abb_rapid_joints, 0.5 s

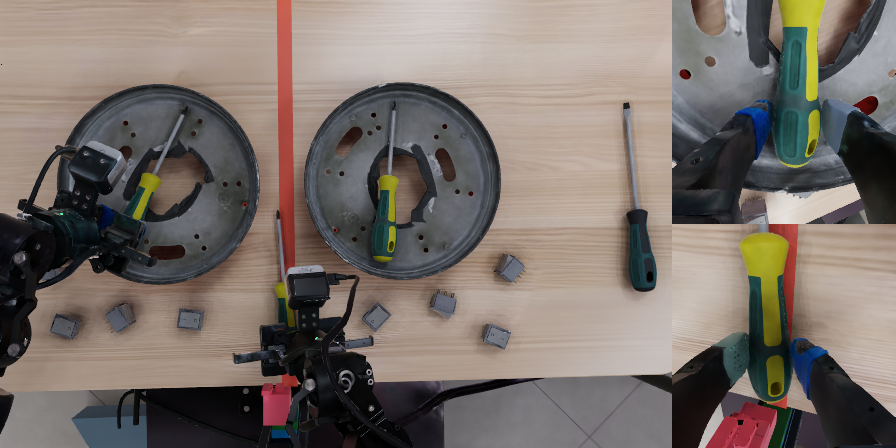R joints -9 3 -28 90 19 -24 -65, 160 -4 25, 10 26 -96, 4 -96 -26, 29. L joints -26 -37 34 71 -52 -12 68, 301 186 67, 12 -24 -96, -39 -90 17, 31. Camera 296 -39 808, 0 -4 -100, -2 -100 4
T_ROB_R: MoveAbsJ [-9.0,3.2,-28.4,90.2,18.7,-23.7,-64.5], vmax, fine, tool0;
T_ROB_R: g_MoveTo 28.5;
T_ROB_L: MoveAbsJ [-26.0,-36.6,33.7,71.3,-51.9,-11.5,68.5], vmax, fine, tool0;
T_ROB_L: g_MoveTo 31.1;

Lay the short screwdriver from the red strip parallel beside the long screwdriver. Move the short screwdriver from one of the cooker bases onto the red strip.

T_ROB_R: MoveAbsJ [-8.4,5.9,-31.2,105.5,14.2,-31.0,-79.1], vmax, fine, tool0;
T_ROB_R: g_MoveTo 0.0;
T_ROB_L: MoveAbsJ [-23.0,-41.3,33.1,88.8,-53.7,-1.4,73.1], vmax, fine, tool0;
T_ROB_L: g_MoveTo 0.0;
